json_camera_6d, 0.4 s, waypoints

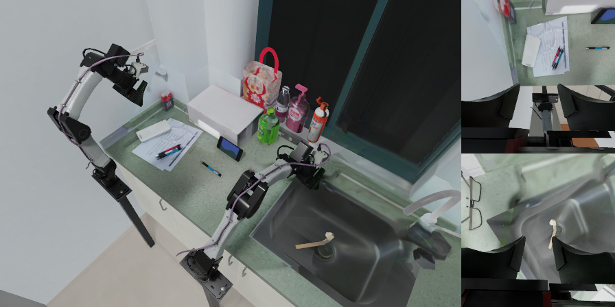R 360 126 1207, 75 31 58, 37 54 -76, 60. L -420 -240 1202, 31 22 93, 76 53 -38, 87. Camera 1312, 0 -61 -79
{"right": {"position": [0.360, 0.126, 1.207], "rotation": [0.545, -0.786, -0.290, 0.367, 0.535, -0.761], "gripper": 0.060}, "left": {"position": [-0.420, -0.240, 1.202], "rotation": [0.575, -0.818, 0.006, 0.758, 0.531, -0.378], "gripper": 0.087}}

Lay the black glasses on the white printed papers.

{"right": {"position": [0.350, 0.042, 1.223], "rotation": [0.365, -0.831, -0.420, 0.353, 0.541, -0.763], "gripper": 0.060}, "left": {"position": [-0.420, -0.240, 1.202], "rotation": [0.575, -0.818, 0.005, 0.758, 0.531, -0.378], "gripper": 0.087}}
